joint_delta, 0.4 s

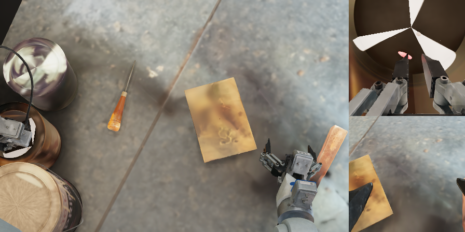R joints -90 69 23 115 21 -28 7, 427 -208 238, 81 12 -57, 14 -99 -1, 101. L joints 28 -13 62 -81 -5 8 31, 226 522 62, -1 0 -100, -100 -10 1, 17. Camera 136 3 1329, 24 8 -97, 31 -95 0

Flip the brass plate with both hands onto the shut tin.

L475558486413508528536501
